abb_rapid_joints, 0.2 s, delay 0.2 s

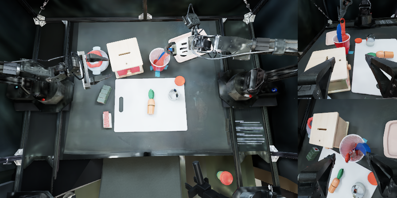R joints -16 -20 38 -23 31 73, 135 -112 202, 36 60 -72, 41 -79 -45, 63. L joints 4 -38 75 -19 -29 20, 57 160 195, 20 -96 -19, -98 -19 -9, 63. Camera -240 -2 888, 22 -1 -98, -2 -100 1
T_ROB_R: MoveAbsJ [-15.8,-19.9,38.2,-22.8,30.6,72.7], vmax, fine, tool0;
T_ROB_R: g_MoveTo 63.0;
T_ROB_L: MoveAbsJ [3.6,-38.0,75.0,-18.6,-28.9,20.4], vmax, fine, tool0;
T_ROB_L: g_MoveTo 63.0;

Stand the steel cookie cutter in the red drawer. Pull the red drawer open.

T_ROB_R: MoveAbsJ [-11.7,-23.2,35.3,-22.4,40.6,74.2], vmax, fine, tool0;
T_ROB_L: MoveAbsJ [4.4,-38.2,72.4,-17.5,-21.1,12.6], vmax, fine, tool0;
